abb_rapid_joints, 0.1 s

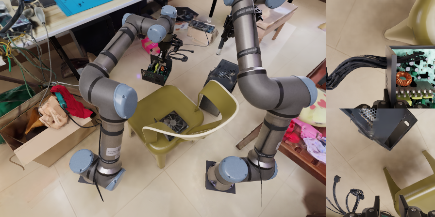R joints -77 -116 -38 -117 107 87, 636 -333 656, -6 29 -96, -98 -19 0, 30. L joints -106 -123 -52 -98 96 87, 618 7 485, -1 11 -99, -95 32 4, 5. Camera -187 -35 1225, 52 2 -85, 5 -100 1
T_ROB_R: MoveAbsJ [-76.8,-115.9,-37.9,-117.0,107.0,86.6], vmax, fine, tool0;
T_ROB_R: g_MoveTo 30.1;
T_ROB_L: MoveAbsJ [-106.3,-122.5,-52.2,-97.9,95.9,86.6], vmax, fine, tool0;
T_ROB_L: g_MoveTo 4.5;

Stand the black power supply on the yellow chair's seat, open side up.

T_ROB_R: g_MoveTo 30.4;
T_ROB_L: MoveAbsJ [-115.3,-112.2,-68.6,-89.5,98.2,97.1], vmax, fine, tool0;
T_ROB_L: g_MoveTo 0.2;
